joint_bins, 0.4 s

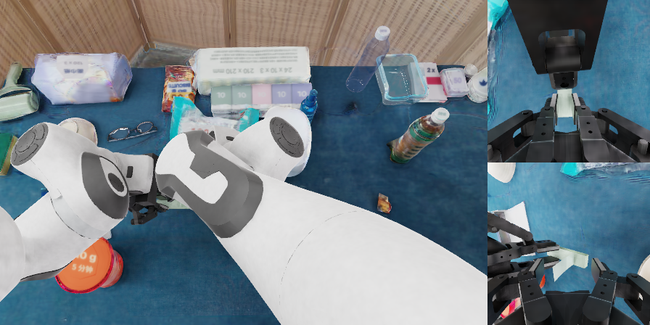R joints 39 19 1 -127 65 146 -72, 414 167 119, -11 56 -82, 15 -81 -57, 58. L joints -8 2 10 -153 -43 150 79, 404 226 94, 3 -34 -94, -99 -10 0, 16. Camera 233 27 819, 37 3 -93, 11 -99 1

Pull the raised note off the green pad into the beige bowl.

128 128 128 128 127 127 128 55 128 128 128 128 128 128 128 1
